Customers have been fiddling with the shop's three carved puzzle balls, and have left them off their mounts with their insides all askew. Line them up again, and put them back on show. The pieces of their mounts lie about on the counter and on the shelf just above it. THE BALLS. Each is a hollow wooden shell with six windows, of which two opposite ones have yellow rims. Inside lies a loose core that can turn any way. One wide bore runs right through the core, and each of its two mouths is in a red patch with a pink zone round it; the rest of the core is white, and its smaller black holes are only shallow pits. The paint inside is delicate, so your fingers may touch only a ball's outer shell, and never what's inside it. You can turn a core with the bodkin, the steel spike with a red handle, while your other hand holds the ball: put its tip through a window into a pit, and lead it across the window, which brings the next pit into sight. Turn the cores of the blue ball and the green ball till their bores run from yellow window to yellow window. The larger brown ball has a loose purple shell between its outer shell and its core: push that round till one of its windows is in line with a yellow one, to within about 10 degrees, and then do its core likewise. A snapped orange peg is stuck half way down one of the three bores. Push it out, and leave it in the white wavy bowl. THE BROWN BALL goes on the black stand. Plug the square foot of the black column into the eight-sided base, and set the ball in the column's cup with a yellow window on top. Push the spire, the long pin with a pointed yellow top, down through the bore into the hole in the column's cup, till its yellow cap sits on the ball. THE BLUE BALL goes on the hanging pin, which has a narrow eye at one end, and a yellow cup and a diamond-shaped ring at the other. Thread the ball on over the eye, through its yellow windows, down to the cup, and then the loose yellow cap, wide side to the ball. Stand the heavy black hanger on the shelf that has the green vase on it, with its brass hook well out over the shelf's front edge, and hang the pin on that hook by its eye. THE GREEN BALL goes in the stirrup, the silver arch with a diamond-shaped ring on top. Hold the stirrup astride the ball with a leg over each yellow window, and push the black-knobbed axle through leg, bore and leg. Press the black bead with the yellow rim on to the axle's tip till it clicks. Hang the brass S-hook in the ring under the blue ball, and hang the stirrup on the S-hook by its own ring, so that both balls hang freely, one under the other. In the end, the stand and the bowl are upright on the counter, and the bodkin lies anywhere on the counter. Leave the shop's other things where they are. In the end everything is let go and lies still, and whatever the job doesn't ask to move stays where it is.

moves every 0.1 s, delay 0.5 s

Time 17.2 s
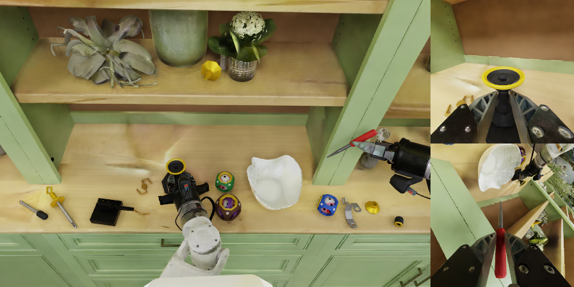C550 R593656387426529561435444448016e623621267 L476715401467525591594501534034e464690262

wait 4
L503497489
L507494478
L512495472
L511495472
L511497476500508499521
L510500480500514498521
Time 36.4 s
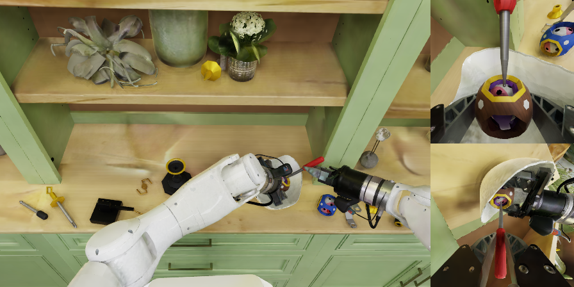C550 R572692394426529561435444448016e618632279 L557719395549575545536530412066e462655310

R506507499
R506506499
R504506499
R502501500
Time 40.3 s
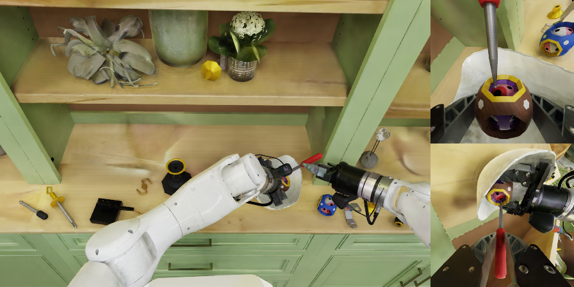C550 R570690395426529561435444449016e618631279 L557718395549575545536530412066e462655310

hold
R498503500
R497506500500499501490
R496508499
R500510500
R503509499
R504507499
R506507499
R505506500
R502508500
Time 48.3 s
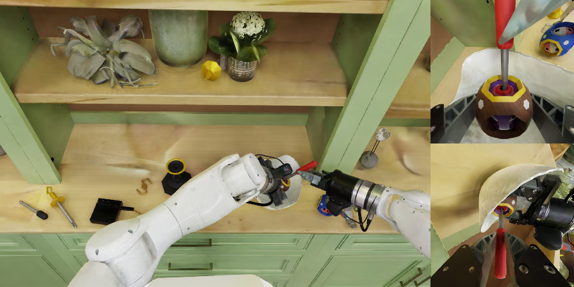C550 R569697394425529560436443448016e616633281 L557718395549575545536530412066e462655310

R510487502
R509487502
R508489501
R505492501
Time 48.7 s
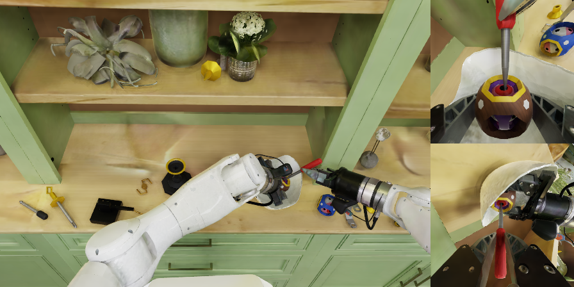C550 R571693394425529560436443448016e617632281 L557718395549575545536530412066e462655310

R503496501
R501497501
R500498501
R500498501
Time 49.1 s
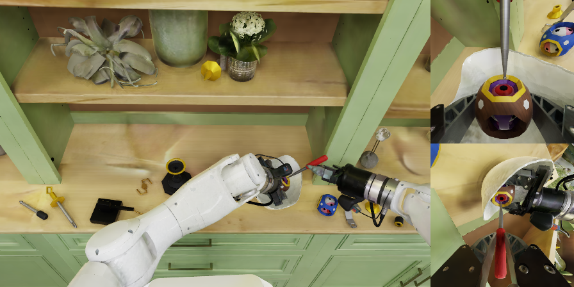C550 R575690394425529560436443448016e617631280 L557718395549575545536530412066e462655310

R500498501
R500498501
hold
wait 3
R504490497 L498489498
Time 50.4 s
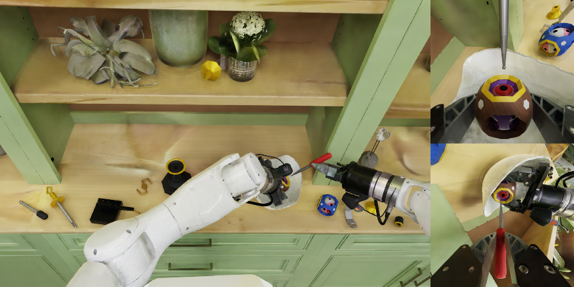C550 R578685393426529561435444449016e619629278 L556715394548575545536530412066e460655311

R506470487 L476478515500500495500
R502482492 L473482516500500494500
R497493497 L471483516500499494500e472491502
R495499498 L469487512500499492500e467497497
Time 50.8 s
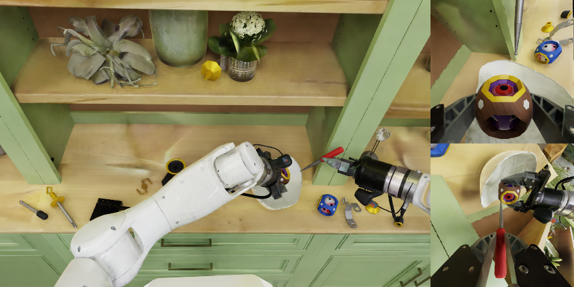C550 R582675390426529561435443449016e621625272 L552704394550574545536529411066e453652312

R496500498 L466489510502500491500
R497500499 L464496502501499488500
R497500499 L464499497502498486500
R498500499 L464503493502498485500
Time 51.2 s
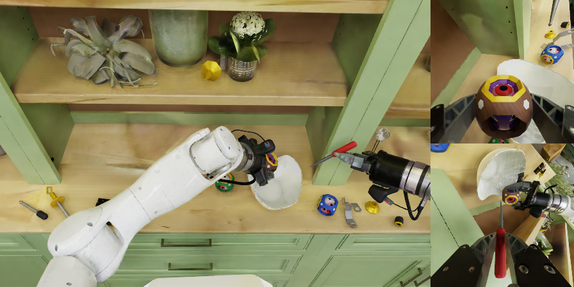C550 R584668387426529561436444448016e623623267 L542696399556570544538525411066e443651312

R498500499 L464505491501499485500
L463505494500499487500
L463504497500498489500
L464500500500498490500
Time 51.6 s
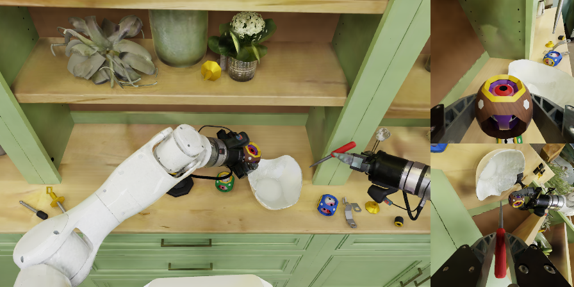C550 R584668387426529561436444448016e623622267 L530692401567557547542523412066e429654306

L464500501499499491500
L463499504498499492500
L463500506498499493500
L464498507498499494500
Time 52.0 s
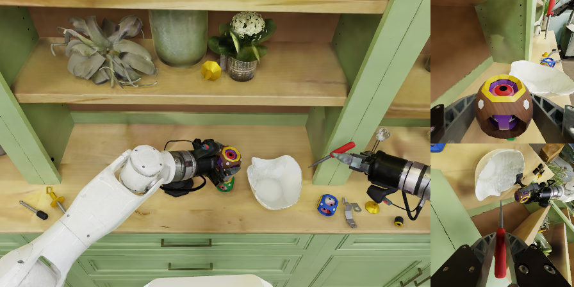C550 R583668387426529561436443448016e623622267 L516692398576542549547516413066e417660296

L465499508498499495500
L477499506499499497500
L481499505499499497500
L482497503499500496500
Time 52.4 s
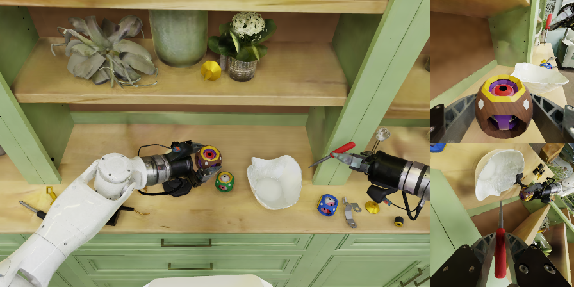C550 R583668387426528561436443448016e623622267 L503691398581532549549509413066e411661290

L479499505499499497500
L484499504499500497500
L488501503
L491502503500499498500
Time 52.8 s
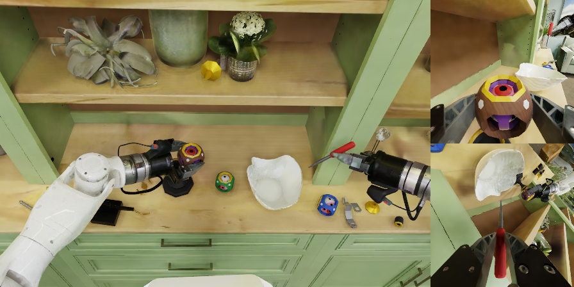C550 R583668387426528561436443448016e623622267 L493691400583528548549504413066e409660289

L494502502
L494503501
L494503501499500498500
L494503501
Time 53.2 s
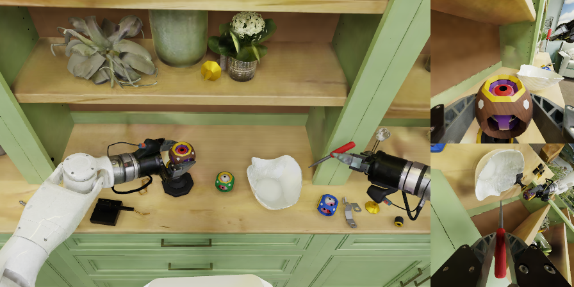C550 R583668387426528561436443448016e623622267 L486691401584526548549501413066e408660289

L494503502
L496501501
L499499501
L500498501
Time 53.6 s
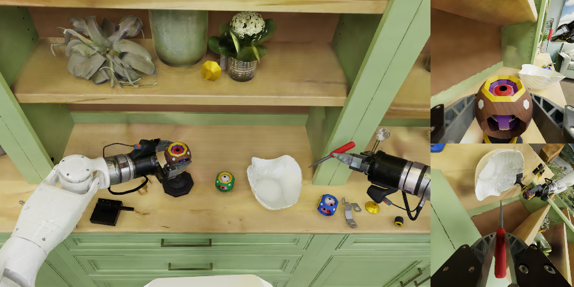C550 R583668387426528561436443448016e623622267 L484692401584525548550500413066e408660289

L500498501
L500498500
L500498500
hold
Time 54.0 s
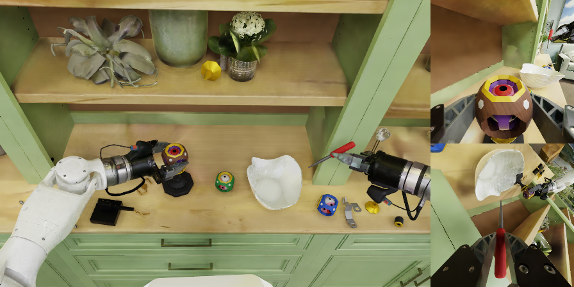C550 R583668387426528561436443448016e623622267 L482694402584524548550500413066e409660289

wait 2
L500503500
L500506500
L500509500
L500510499
L500511498
L500511498
L501509499
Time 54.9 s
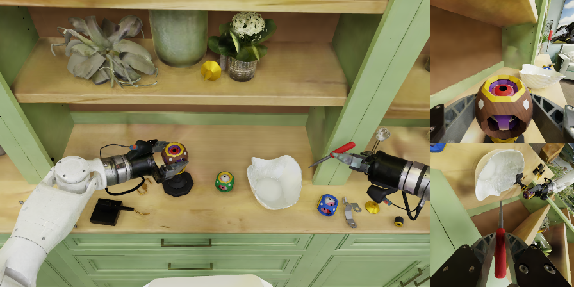C550 R583668387426528561436443448016e623622267 L482693402584523549550500413066e409660289

L501506499499501500521
L501504499499501500521
L500503500500500501513
L500504499
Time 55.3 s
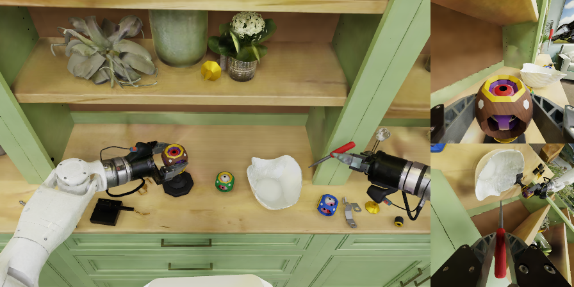C550 R583668387426528561436443448016e623622267 L482696402584523549550500413066e410661290

L500504498
L500504499
L500502500
hold
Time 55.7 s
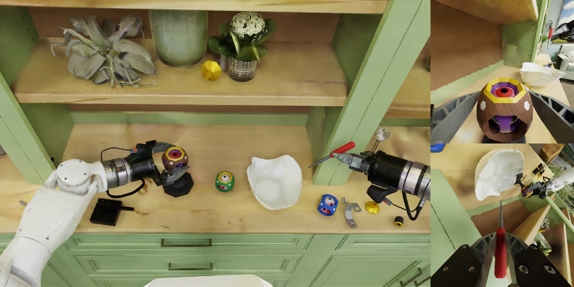C550 R583668387426528561436443448016e623622267 L482697402585523548550500413086e411661290

hold
hold
hold
L490498494
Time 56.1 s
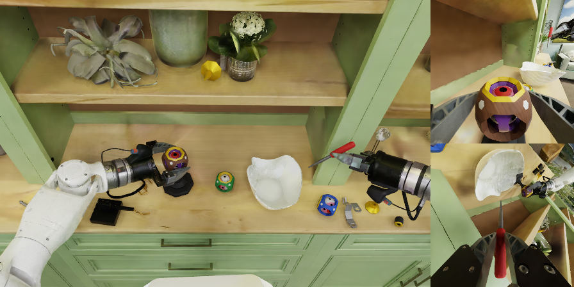C550 R583668387426528561436443448016e623622267 L482697402584524548549500413086e410661290

L480495489
L474493487
L475492488
L475492487
L475492486
L481497481498496500500
L488503476497493501500
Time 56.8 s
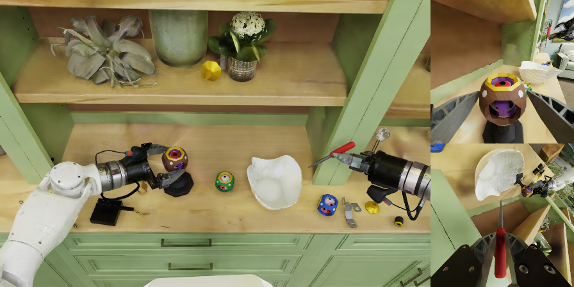C550 R583668387426528561436443448016e623622267 L476696398584524548550500413086e406660286

L504512474496491502495
L515517477495490503495
L525518478495491502495
L526516481496491502500
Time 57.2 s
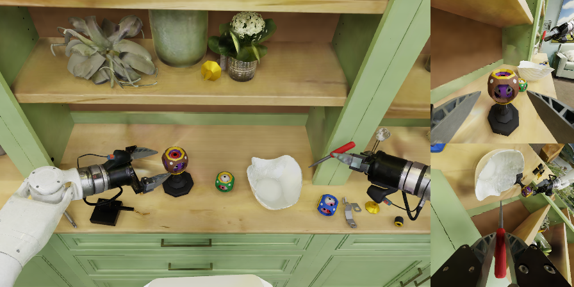C550 R583668387426528561436443448016e623622267 L467694393583525550552499415086e400658279

L528516483496490502500
L529516484496490502500
L532516487498489503495
L533515492500487503495
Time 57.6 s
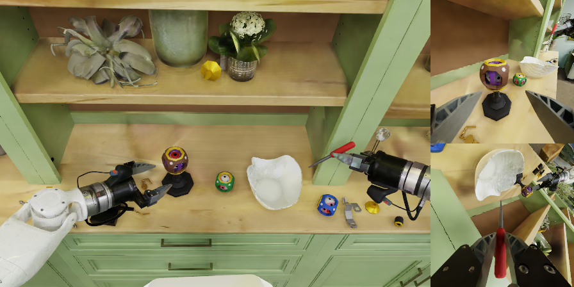C550 R583668387426528561436443448016e623622267 L471700385573531560564496424081e394657268

L537512496502487502500
L538510500504487502500
L539506501505487499500
L539505500505488497500
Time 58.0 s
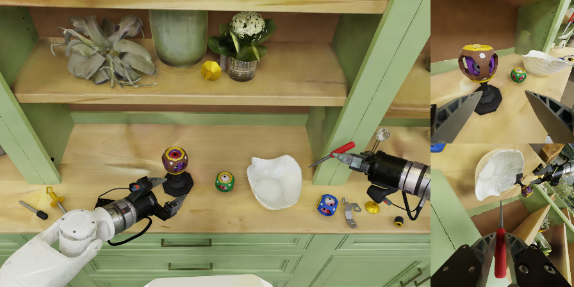C550 R583668387426528561436443448016e623622267 L481708381560538571577497437078e396662263

L525505498502494498500
L522504498501495497500
L518502503503493498500
L525504498502494497500
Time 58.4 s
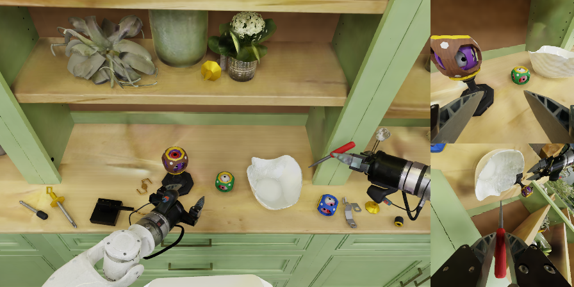C550 R583668387426528561436443448016e623622267 L493712382542535584589503454075e406673264

L515503499501496498500
L511503501501498498500
L508503505501498499500
L509503504501498499500
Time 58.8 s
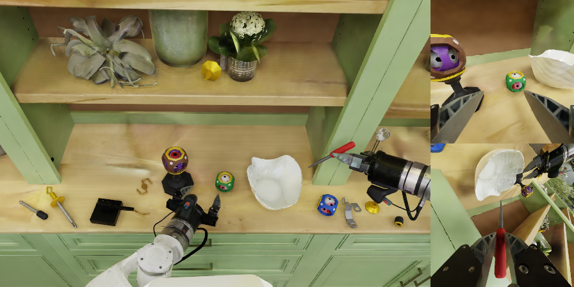C550 R583668387426528561436443448016e623622267 L503713383533530589593502464075e417681264

L508500505501498499500
L507501504501498499500
L507500504
L507502503500498499500
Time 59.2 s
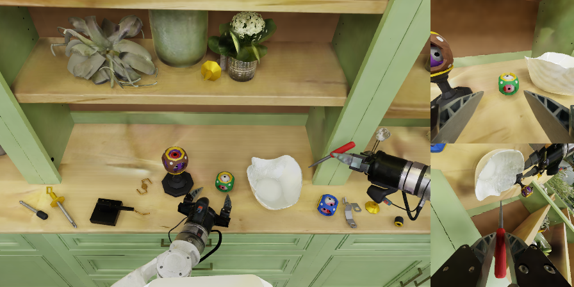C550 R583668387426528561436443448016e623622267 L508715383530528591595501469075e424684265

L504500503
L503499501
hold
hold
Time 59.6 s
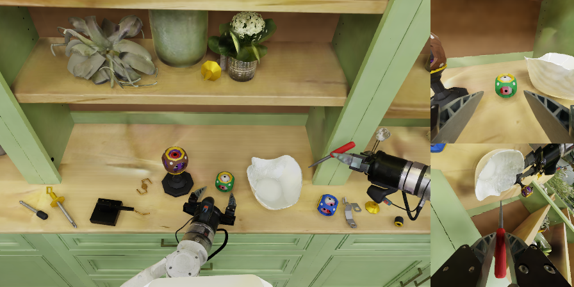C550 R583668387426528561436443448016e623622267 L510715385528526592596500471075e428686266

hold
L504506512
L507513522
L506510516
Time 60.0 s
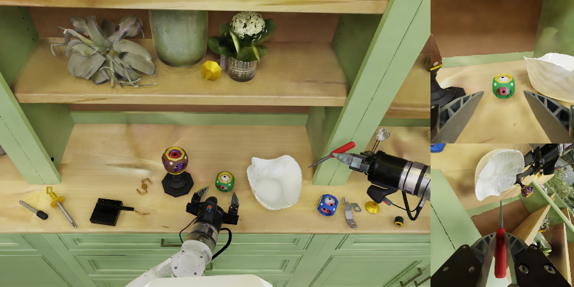C550 R583668387426528561436443448016e623622267 L511716386526526593596500473075e431686268

L505506514
L506505516
L505504516
L503503510
L502502509
L502502509
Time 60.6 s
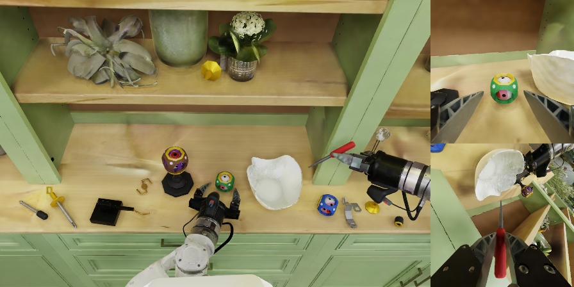C550 R583668387426528561436443448016e623622267 L513720392526526593596500473075e435686271

L502501509
L502501508
L502501507
L502501507
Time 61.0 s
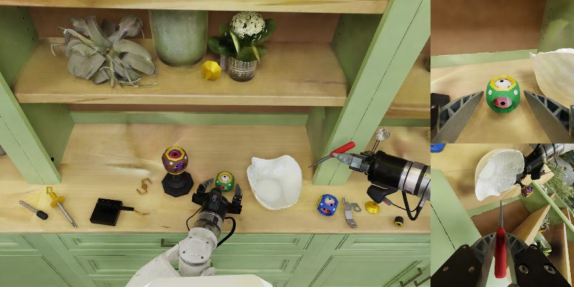C550 R583668387426528561436443448016e623622267 L515721397526526593596500473075e438686275

L502502507
L501501504500500500473
L500500502500500500473
L500499501500500500486
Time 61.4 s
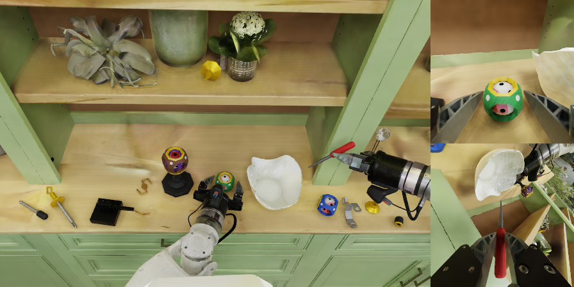C550 R583668387426528561436443448016e623622267 L516722400526526593596500473075e440685277

L500499500500500500495
L500499500500500500495
L500500500500500499495
L500500500500500499505
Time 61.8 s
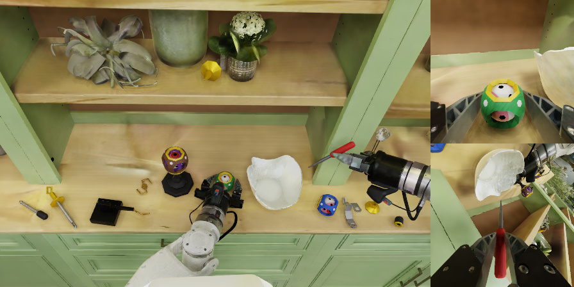C550 R583668387426528561436443448016e623622267 L516722402526526593596500473054e441685278

hold
hold
hold
R501505500499500499490 L500489500
R502510499498500498490 L500477500
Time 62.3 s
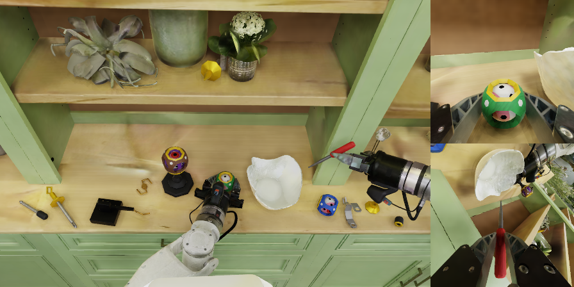C550 R583668387426528561436443448016e623622267 L516722402526526593596500473054e441685278

R503513499497500497490 L499466501502504503500
R505514499496500497490 L499464500503507506500
R504513501497500497490 L497462500505509508500
R502512502498501497490 L500461499505512510500
R501512502 L501464499505513512500
R498512501498500499490 L504465499505513513500
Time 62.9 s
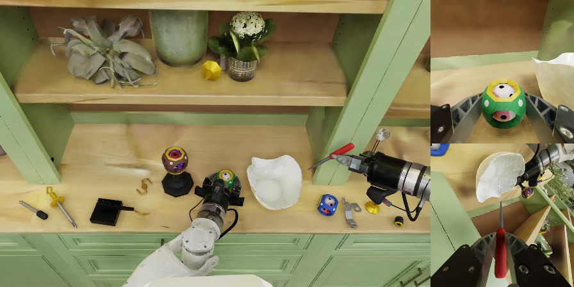C550 R583670386426531559435444449016e622623267 L517716401528527592595502470054e438684279

R496513502 L512472497503512515500
R498512504499501499490 L518476497502510516500
R498510506500502500490 L527482496500509516500
R494506507501502501490 L533487496499507516500
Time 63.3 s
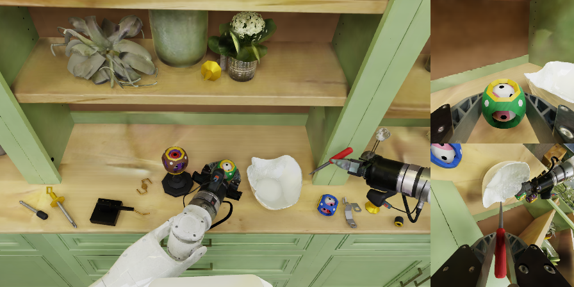C550 R585675387428536559432445451016e622623269 L517702401539528588588516456054e430679283

R491506507501502502490 L537491496498506515500
R489506506 L538496496497506515500
R491507506500500501490 L538501496496506513500
R493506506 L537504495495507512500
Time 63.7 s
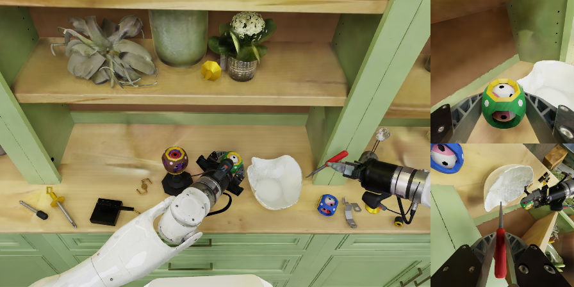C550 R583679388428537559432445452016e622624270 L523694399544538582575535444054e428672292

R497507507 L533511494492509509500e524469525
R500507507501501500490 L531515494490510507500e520466523
R499507507 L523520496489510505500
R498509505 L522523495488510502500
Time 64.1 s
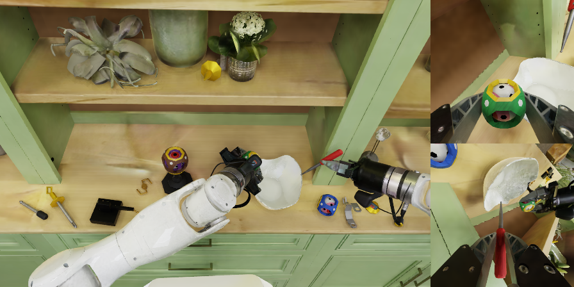C550 R579680391429534561432444452016e621625272 L537694398541552575561546436054e438664303

R500506503 L509515499493505501500
R500506501 L507514500496504501500
R499507501 L511518498494505501500e512486506
R497508501 L509519498494505501500e515485506
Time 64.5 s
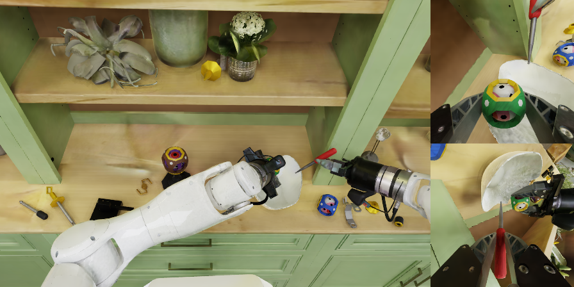C550 R577683393428533561433444451016e620626274 L550701394545566560546540421054e447654311

R497505500 L504508502498503501500
R497504500 L501509503
R497504500 L503510502
R496504500 L502511501
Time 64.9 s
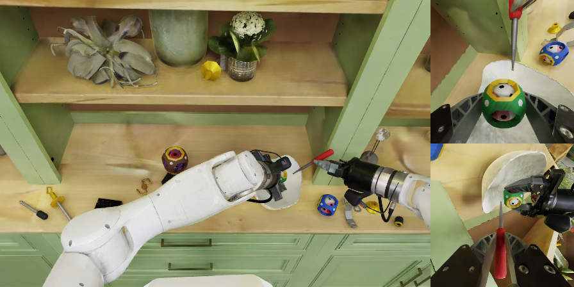C550 R577685394429533562432444452016e620627275 L555709393549572548539531413054e452649314

R496503500 L501510500
R496503500 L501508501
R497503499 L501508501
R497503499 L501508501
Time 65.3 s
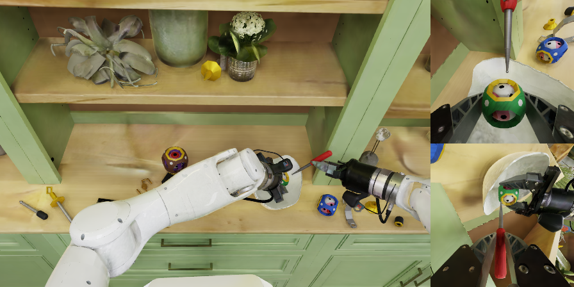C550 R576686394429534562432445452016e620627276 L556712394550573545537529412054e455647315

R497503500 L502508500
R497502500 L501506500
R497502500 L501503500
R498501500
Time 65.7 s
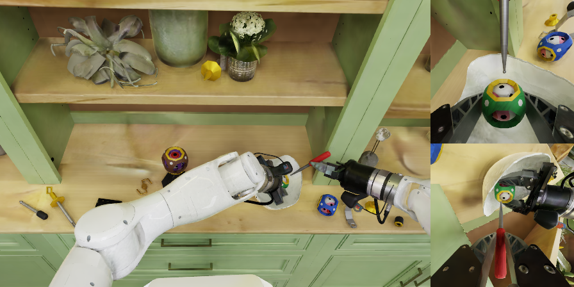C550 R575687394429534562432445452016e619627276 L557716394550574545537529412054e457648314

R498501500
hold
hold
hold
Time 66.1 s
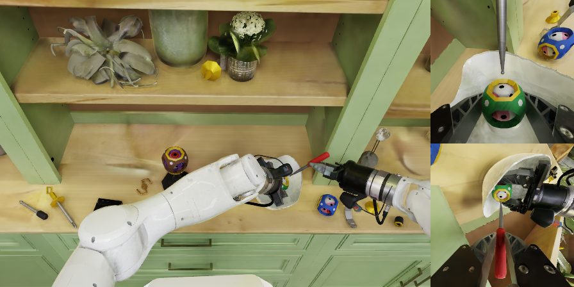C550 R575688394429534562432445452016e619628276 L557718394550574545537529412054e458648314

hold
hold
hold
R497506501
R494512503
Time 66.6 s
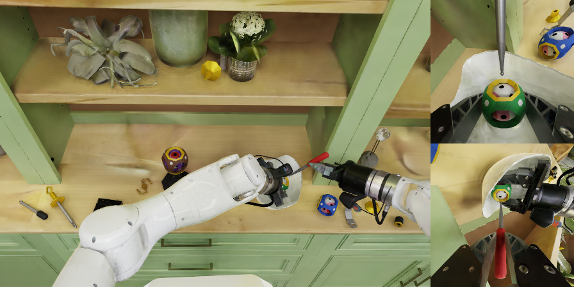C550 R574688394429534562432444452016e619628277 L557718394550574545537529412054e458648314

R496511502
R502506502
R504503502
R502504501
R501505500
R500505500
R501504499
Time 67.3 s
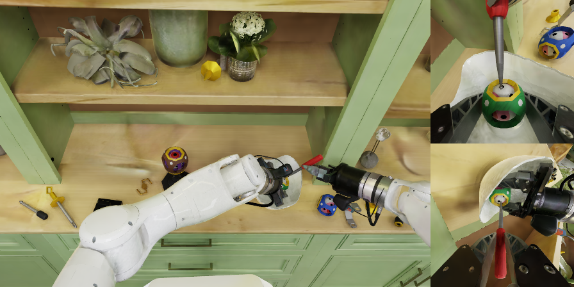C550 R571691394428533561433444452016e618629278 L557718394550574545537529412054e459648314

R503503498
R505504497
R506504497
R507506498
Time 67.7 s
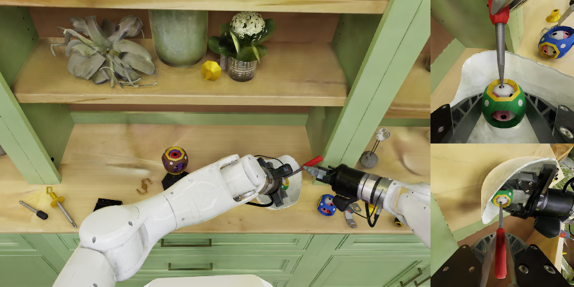C550 R571693394429534562432444452016e618629278 L557718394550574545537529412054e459648314

R507507497
R507506498
R507505498
R510502499
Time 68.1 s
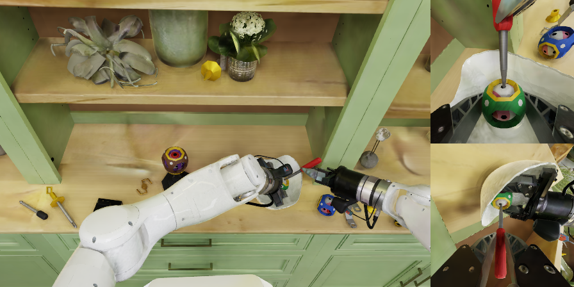C550 R571693393428533561433444451016e618630278 L557718394550574545537529412054e459648314

R513499499
R504490504
R493480511
R489482508
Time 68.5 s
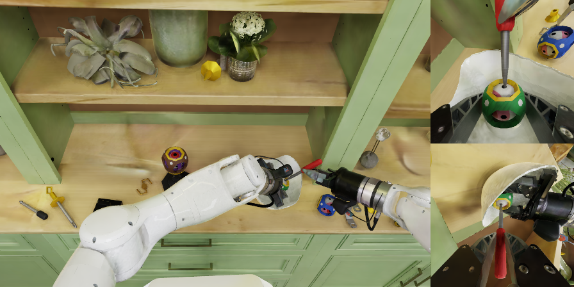C550 R571694393428532561433444451016e618630278 L558718394550574545536529412054e459648314

R495490503
R502498501
R502498501
R502498501
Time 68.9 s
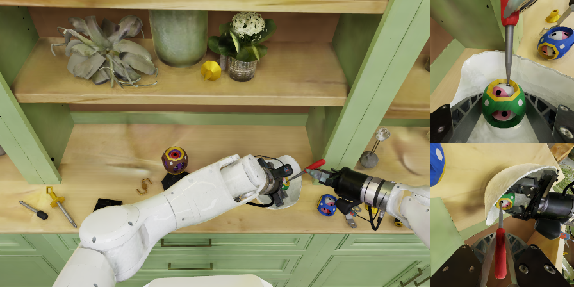C550 R572692394429535562432444453016e619629278 L557718394550574545537529412054e459648314

R502498501
R502499501
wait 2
R507504498
R512509495
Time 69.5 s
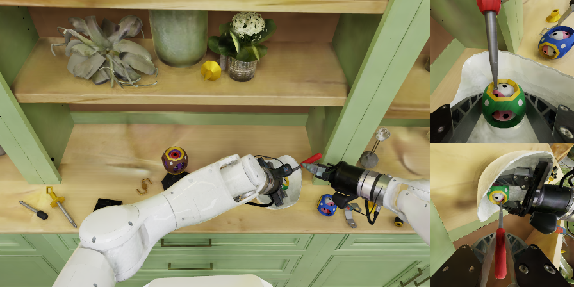C550 R570689395429534561432444452016e619628278 L557718394550574545537529412054e459648314

R510511496
R503509498
R498505499
R497505499
R496506499
R494506499
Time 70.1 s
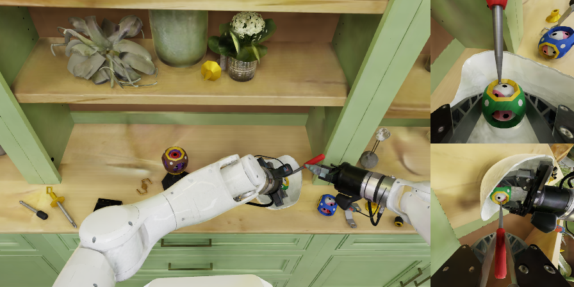C550 R573691394429533562432444452016e619629277 L557718394550574545537529412054e459648314

R495506498
R497505497
R499506497
R499507497
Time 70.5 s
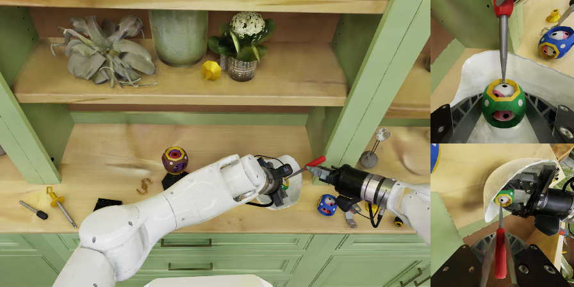C550 R573692394429534562432445452016e619629278 L557718394550574545537529412054e459648314

R501508498
R503507499
R503506499
R502505499
